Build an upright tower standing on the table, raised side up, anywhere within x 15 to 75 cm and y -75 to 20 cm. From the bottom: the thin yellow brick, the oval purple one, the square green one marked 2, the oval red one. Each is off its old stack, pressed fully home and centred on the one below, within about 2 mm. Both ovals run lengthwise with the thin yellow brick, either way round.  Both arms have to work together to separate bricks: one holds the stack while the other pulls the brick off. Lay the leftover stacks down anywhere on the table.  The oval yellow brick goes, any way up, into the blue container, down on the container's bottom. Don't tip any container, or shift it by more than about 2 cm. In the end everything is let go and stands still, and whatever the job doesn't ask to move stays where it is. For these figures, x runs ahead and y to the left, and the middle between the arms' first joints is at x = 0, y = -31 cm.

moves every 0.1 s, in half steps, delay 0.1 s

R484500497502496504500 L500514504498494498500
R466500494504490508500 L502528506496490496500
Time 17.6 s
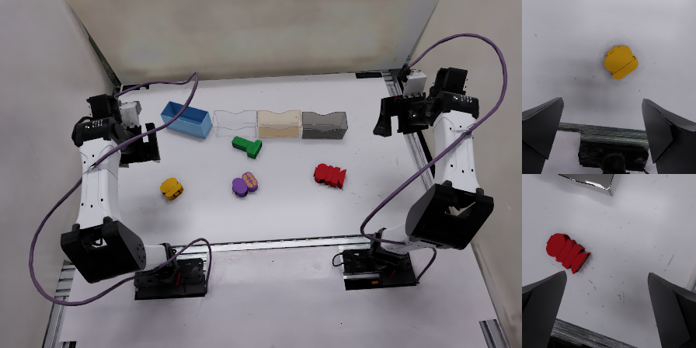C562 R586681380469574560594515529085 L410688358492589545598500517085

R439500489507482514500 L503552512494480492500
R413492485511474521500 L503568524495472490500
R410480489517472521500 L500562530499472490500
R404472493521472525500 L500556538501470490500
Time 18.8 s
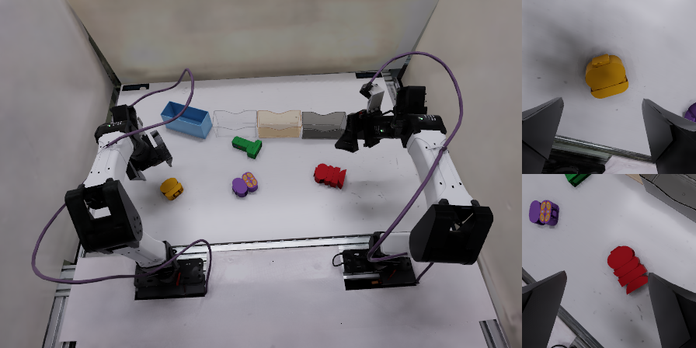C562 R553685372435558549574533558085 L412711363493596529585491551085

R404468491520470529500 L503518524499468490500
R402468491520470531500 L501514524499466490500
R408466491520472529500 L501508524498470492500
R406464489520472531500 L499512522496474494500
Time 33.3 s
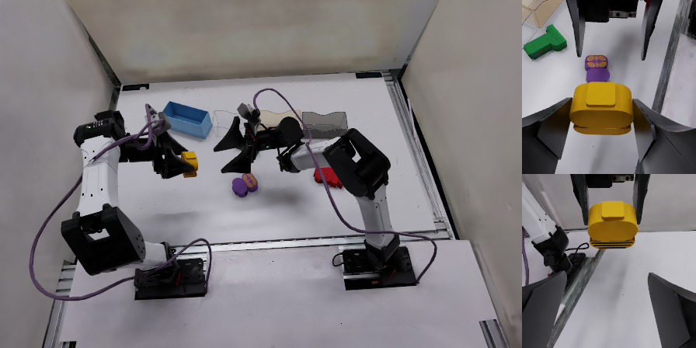C562 R464681355406482470466523591085 L449676352588537529539479410063

L518462503507504482490
L516462503507504482490
L516464503507504482490
L516464503507504482490
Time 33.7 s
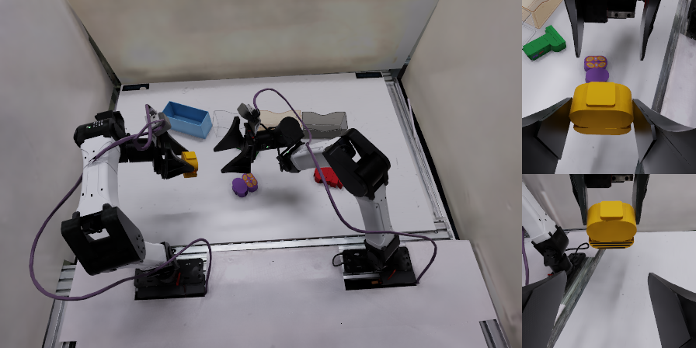C562 R464681355406482470466523591085 L449676351588537529538479410063

L516464505507502484490
L516462505507502484490
L516462505507502484490
L516462503507502482490
L516464503507502482490
L516462503507502482490
L516464503507502484490
L516464503507502484490
L516464503507502484490
L516464503507502484490
L516464503507502484490
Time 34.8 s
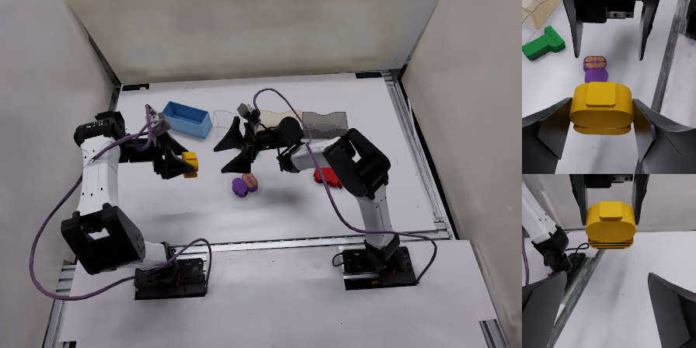C562 R464681355406482470466523591085 L449675351589536529538479410063

L514466503507502484490
L512470501505502486490
L508480500503502490490
L506486500502502492490
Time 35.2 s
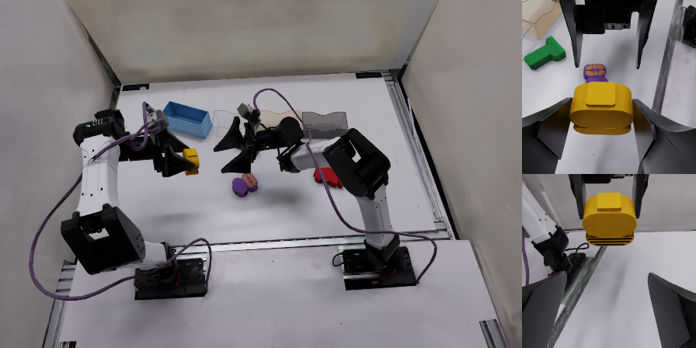C562 R464681355406482470466523591085 L450672352590532529537480409063

L506490500
L504492500
L504494500
L504494500
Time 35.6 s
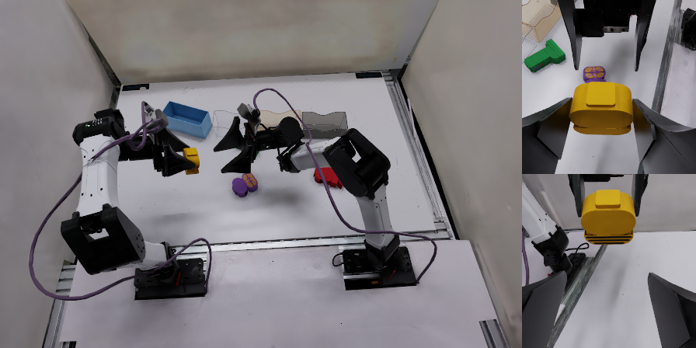C562 R464681355406482470466523591085 L450672352590531529536480409063

R488498497500500502500 L502498500500500498490
R476496493500500506500 L500500500
R453492483499500510500
R437486482501502512500
R446476491501504514500
R452468495503506512500
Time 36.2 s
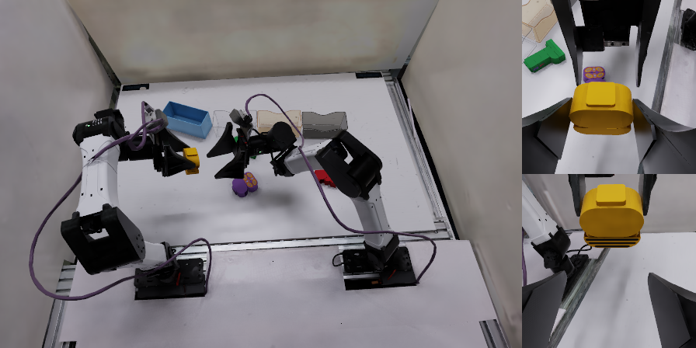C562 R458683351408481467463523590085 L450672352591531529536480409063

R460468504503508510500
R464470506502508508500
R464478506502506506500
R466486504500506504500
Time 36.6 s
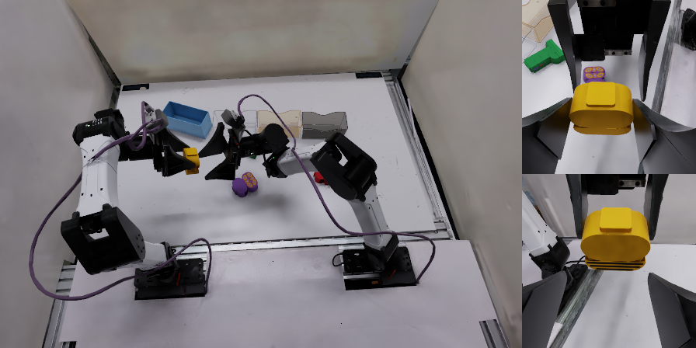C562 R453680349408477467463521590085 L450672352591531529536480409063

R469490508500506502500
R473490509502506502500
R473486509502506502500
R473486509502506502500
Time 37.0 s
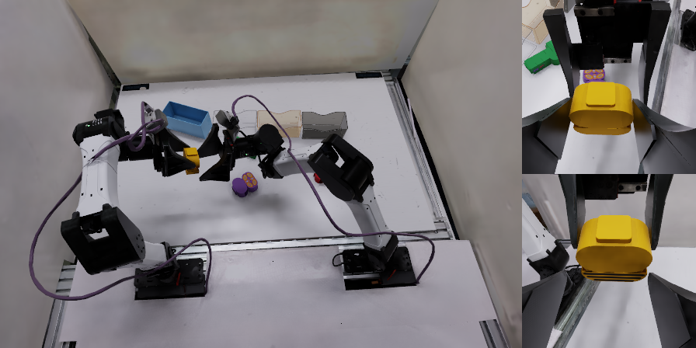C562 R450680348408477467462522590085 L451671352591530529536480409063

R478488507502506502500
R480490507502506502500
R479490509502506502500
R481490509502506502500
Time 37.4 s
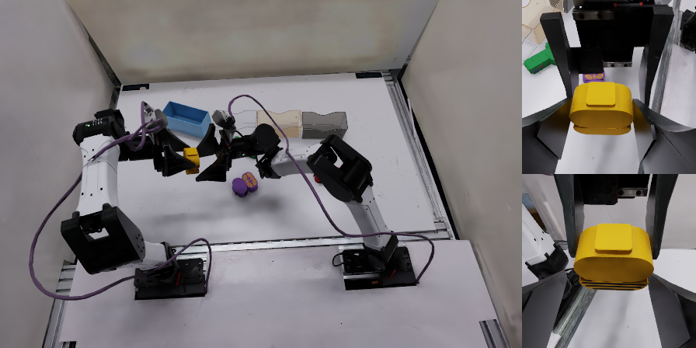C562 R448679347408477468463522590085 L451671352591530529536480409063

R485490509502506502500
R489492509502506502500
R489490511504506504500
R491490512504506504500
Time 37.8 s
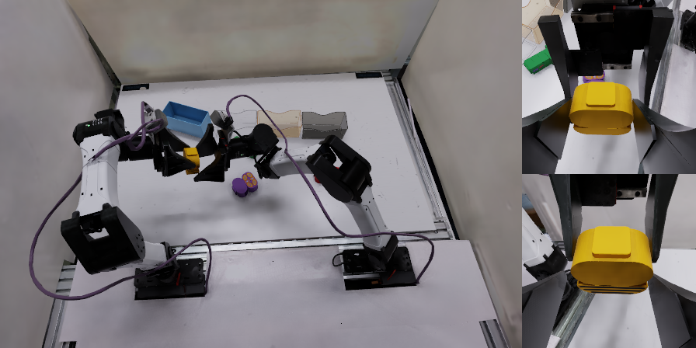C562 R447679347408477468463522590085 L451671352591530529536480409063

R491490510504504504500
R491490510504504504500
R491490510504504504500
R491488510504504504500
R491486510504504504500
R491486510504504504500
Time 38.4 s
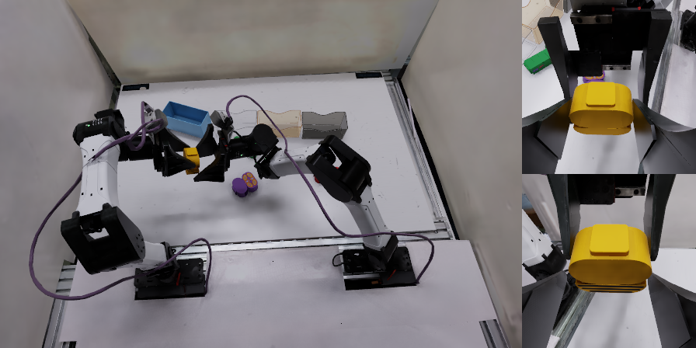C562 R447679347408477468463523590085 L451671352591530529536480409063

R491486510504504504500
R491488510504504504500
R493488510504504504500
R494490508
R496494506
R496494508
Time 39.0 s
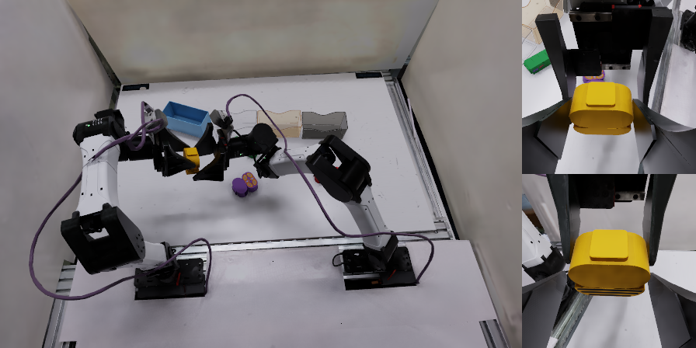C562 R446678348408477468463521591085 L451671352591530529536480409063

R496494508
R496494506
R496494506
R496494506
R496494506
R496494506
R496494506
R496494504
R498496502
hold
